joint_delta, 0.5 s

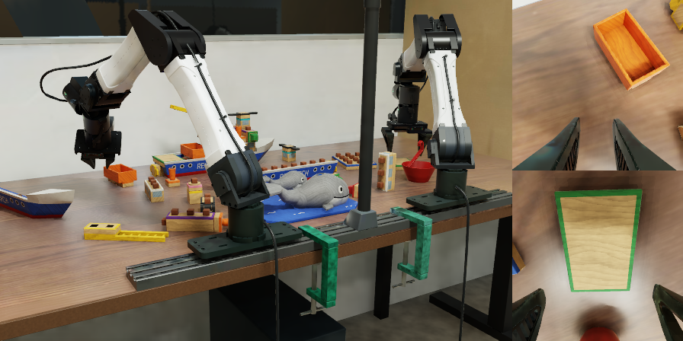R joints -31 126 96 -61 0 -4, 361 -460 50, 0 0 -100, -44 -90 0, 87. L joints 20 124 89 -19 21 34, 521 385 79, 63 -14 -77, -31 -95 -8, 28. Camera -784 651 379, 86 -46 -24, -47 -88 0

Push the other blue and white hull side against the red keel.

R500500500500500500499 L589461438602473401499
